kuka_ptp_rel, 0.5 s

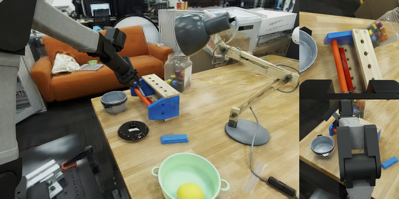R joints 32 113 81 -11 1 -43, 456 252 151, 62 38 -68, 78 -37 50, 15. Camera 158 -340 449, 45 75 -48, 84 -54 -5

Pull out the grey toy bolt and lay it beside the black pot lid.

PTP_REL {A1 2.04, A2 7.45, A3 8.81, A4 -20.26, A5 -3.68, A6 -28.31}
GRIP(0.0)
